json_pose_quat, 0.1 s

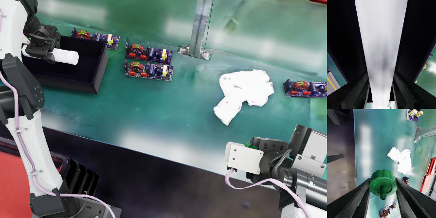R 259 -215 166, 45 22 -86, 87 10 48, 47. L 434 442 99, 4 -2 -100, 100 7 4, 41. Camera 62 -32 799, 37 10 -92, 26 -97 0
{"right": {"position": [0.259, -0.215, 0.166], "rotation": [0.104, 0.627, 0.734, 0.241], "gripper": 0.047}, "left": {"position": [0.434, 0.442, 0.099], "rotation": [0.024, 0.682, 0.731, 0.006], "gripper": 0.041}}

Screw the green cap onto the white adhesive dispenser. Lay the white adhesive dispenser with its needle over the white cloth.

{"right": {"position": [0.260, -0.178, 0.187], "rotation": [0.120, 0.579, 0.747, 0.304], "gripper": 0.001}, "left": {"position": [0.435, 0.442, 0.133], "rotation": [0.044, 0.682, 0.729, 0.032], "gripper": 0.000}}
